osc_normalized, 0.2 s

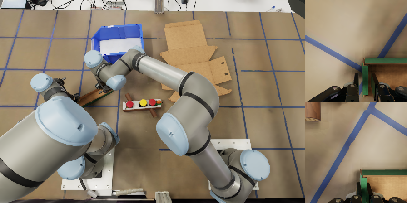R 422 295 25, 0 0 -100, -52 86 0, 9. L 307 489 31, -1 1 -100, 51 -86 -1, 21. Camera 28 52 959, 31 -1 -95, 0 -100 1

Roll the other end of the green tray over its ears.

[0.000, 0.001, 0.021, 0.000, 0.000, 0.000, 1.00, 0.000, -0.002, 0.213, 0.000, 0.000, 0.000, 0.51]
